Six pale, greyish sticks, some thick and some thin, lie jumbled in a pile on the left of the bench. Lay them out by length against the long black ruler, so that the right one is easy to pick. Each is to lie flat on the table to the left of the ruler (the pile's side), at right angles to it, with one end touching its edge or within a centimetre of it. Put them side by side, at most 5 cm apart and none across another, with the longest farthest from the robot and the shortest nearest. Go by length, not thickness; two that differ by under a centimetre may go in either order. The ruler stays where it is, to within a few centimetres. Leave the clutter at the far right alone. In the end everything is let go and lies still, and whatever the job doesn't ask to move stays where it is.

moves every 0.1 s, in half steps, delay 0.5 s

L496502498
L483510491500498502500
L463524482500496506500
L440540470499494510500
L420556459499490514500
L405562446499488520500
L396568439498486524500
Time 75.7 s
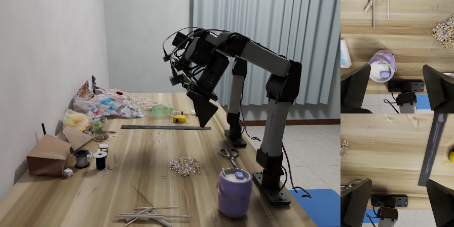C518 R514572603454589496492501600087 L523572464453588498495500600087

L392570433496486528500
L394572431496486530500
L400572432496486532500
L408568432496486534500
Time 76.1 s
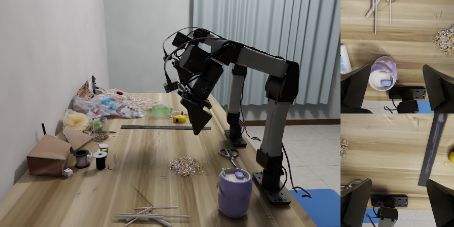C518 R514572603454589496492501600087 L517579461452587497493500600087

L418562437496488534500
L427552443496490532500
L439542452496492530500
L448528463498494526500
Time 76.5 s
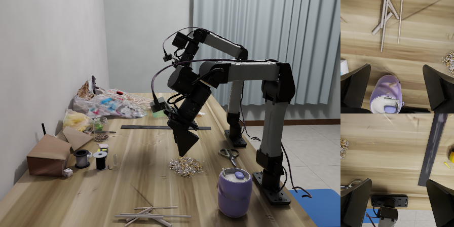C518 R514572603454589496492501600087 L505593452446584492486501599087

L460516473499496522500
L467502484501498518500
L474498492501500514500
L480500497503500510500
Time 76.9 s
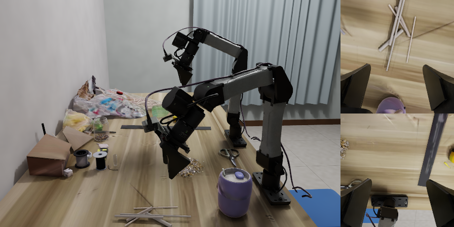C518 R514572603454589496492501600087 L497606444440579486479502598087

L486502497504502506500
L490504499506502504500
L490506499506502504500
L492504499
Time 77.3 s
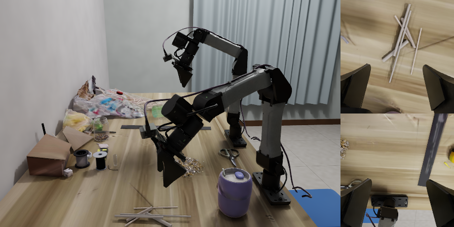C518 R514572603454589496492501600087 L493609440435574482476502597087

L494502500
hold
hold
hold
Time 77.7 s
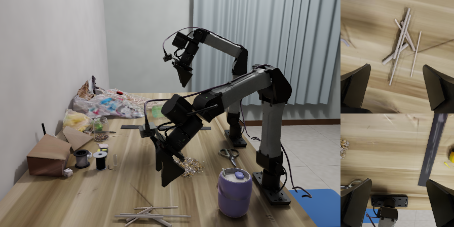C518 R514572603454589496492501600087 L492608439433572483477502597087

hold
hold
hold
R502470500501500512500 L501524516500504498460
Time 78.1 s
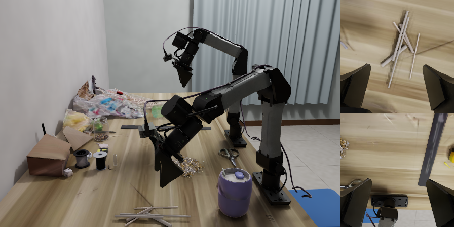C518 R514572603454589496492501600087 L491608439432571484477500597087

R504440500502500524500 L500544532498508498460
R504440500502500524500 L500540530498508498460
R512414499504500534500 L492536536498512502475
R520400497505500540500 L484532539496514506481
R518412497504500536500 L484526535496512506493
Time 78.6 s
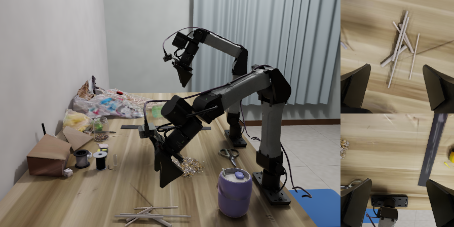C518 R514572603454589496492501600087 L491609439432571485477499597080

R522416497504500534500 L485536543496516504500
R520426497504500530500 L481536545496516506500
R518428497504500528500 L485546549496518504500
R518432497502500528500 L485544547496518502500
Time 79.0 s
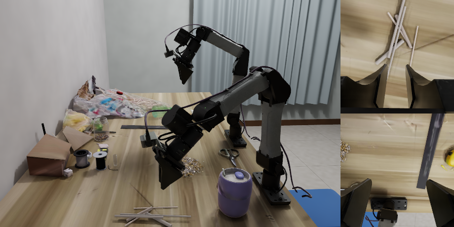C518 R514567603447585496492499600087 L493617443434574487479499598027

R518446499503500522500 L484522529496514504500
R520448497503500522500 L483512517496510506500
R518446497503500522500 L485508511496508508500
R520444497503500522500 L489514513496508506500
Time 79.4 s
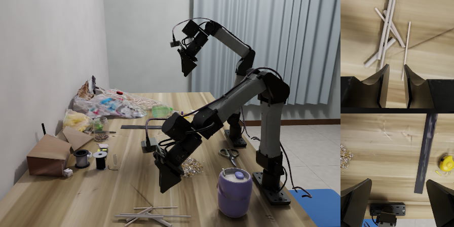C518 R516557603436577498493497600087 L493625449433574491484498599024

R520444497503500522500 L491518513496508502500
R522450497503500520500 L489514513496510502500
R520454497503500520500 L489510513496510502500
R520456497503500518500 L493510514496510502500
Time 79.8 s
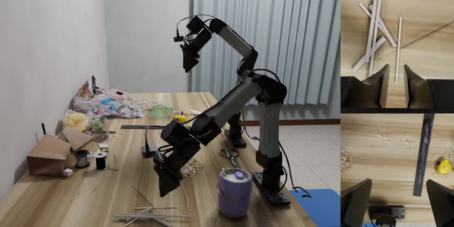C518 R518552603431573498493496600087 L492631453433574493488498599024

R520454497501500518500 L493510514496508502500
R518456499501500518500 L493510514496508502500
R516464499501500514500 L493504514496508502500
R516472497501500512500 L493500514496508502500
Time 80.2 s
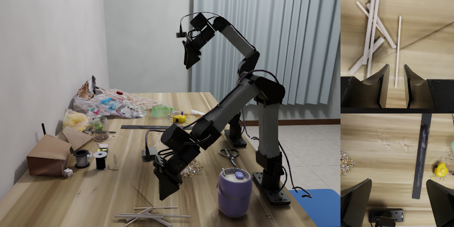C518 R519548603427569499493494600087 L492634453433574494489498599024

R514474499501500512500 L493498512496508502500
R514476499501500510500 L493498512496508502500
R514476499501500510500 L495498512496508502500
R510478499501500510500 L495498512496508500500
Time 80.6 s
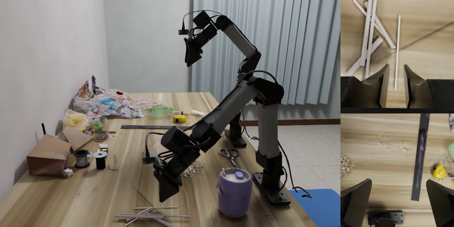C518 R520545603424566499493494600087 L492636453432573494489498599024

R508484499502500506500 L497498510498506500500
R502492500 L498498506
hold
R496502500
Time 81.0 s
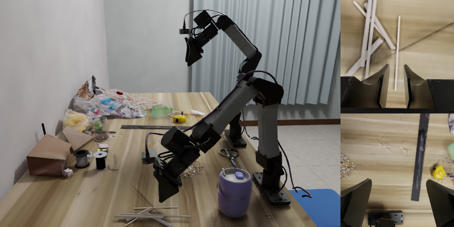C518 R520544603423564499494493600087 L491636453432573494490498599024

R496504500
R496504500
R498504500
R496504500
